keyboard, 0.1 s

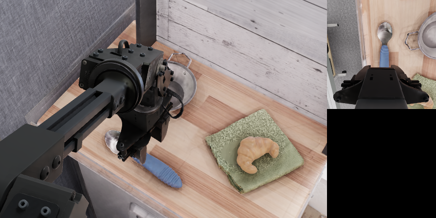R -21 521 294, -1 100 -2, 59 2 81, 38. Camera 599, 0 83 55, 100 0 0

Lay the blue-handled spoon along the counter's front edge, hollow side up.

> r4 w1
